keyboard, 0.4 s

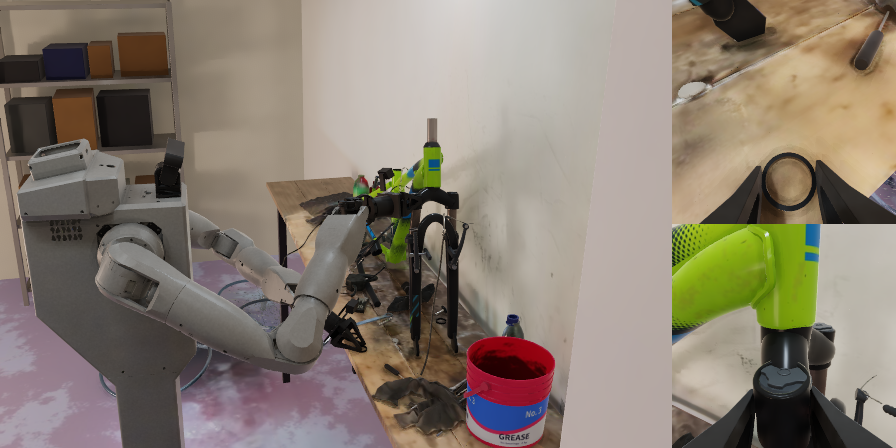R 221 651 1969, 86 2 51, 51 -22 -83, 35. L 69 1054 1866, 78 55 -29, -36 1 -93, 35. Base. Camera 1067, 0 34 94, 100 0 0

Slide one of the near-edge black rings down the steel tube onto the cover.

R> x7 L> a10 r22 s7 k1 e1 j2 x35
